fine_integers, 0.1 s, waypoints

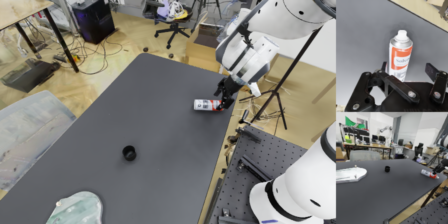R 324 -329 62, 30 16 -94, -46 89 1, 87. Camera 247 281 722, 30 -53 -79, -87 -50 0
32437,-32891,6217,-6591,27269,1284,8713

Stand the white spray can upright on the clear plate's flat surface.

33563,-33526,3760,-6533,27232,1266,8726
